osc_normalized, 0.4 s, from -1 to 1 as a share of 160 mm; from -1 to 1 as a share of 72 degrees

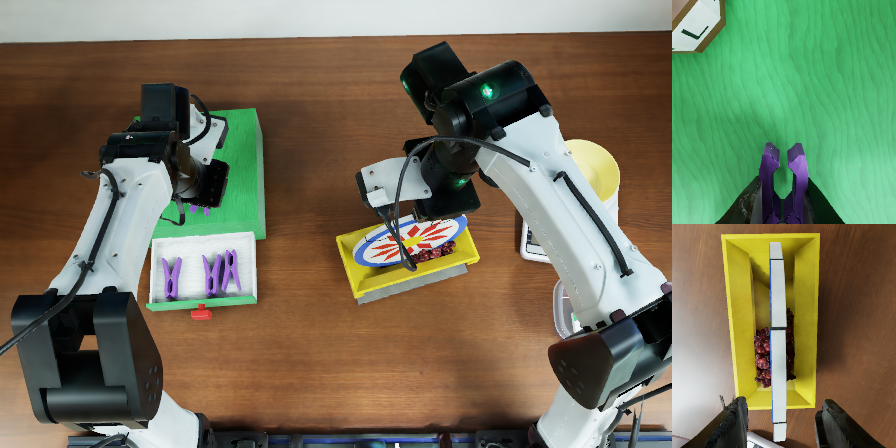R 312 -66 221, -2 17 -99, 97 25 3, 30. L 390 249 119, 29 -4 -96, -21 -98 -2, 19. Camera 28 40 906, 35 1 -94, -1 -100 -1

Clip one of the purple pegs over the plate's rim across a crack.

[0.000, 0.000, 0.000, 0.000, 0.000, 0.000, 0.38, -0.001, 0.001, -0.002, 0.003, -0.001, 0.001, 0.65]
